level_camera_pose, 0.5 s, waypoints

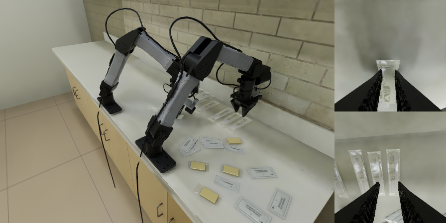R 348 495 733, 10 98 15, 55 7 -83, 42. L 49 549 786, 0 100 0, -47 0 -88, 27. Camera 562, 0 56 83, 100 0 0
R587624433510598515555507417042 L512637447500600500453500412027

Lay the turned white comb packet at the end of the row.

R570611444480586548497548412052 L515617450509598482451489414022
